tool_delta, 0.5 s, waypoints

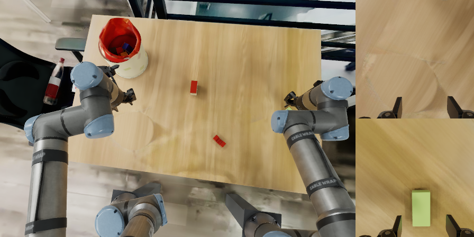R 447 963 215, 0 100 0, 61 0 -79, 60. L -272 806 211, 0 100 -1, 92 0 40, 61. Camera 1027, -7 98 19, 100 7 0

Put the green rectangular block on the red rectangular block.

R497500538500500500501 L500500500500500500499
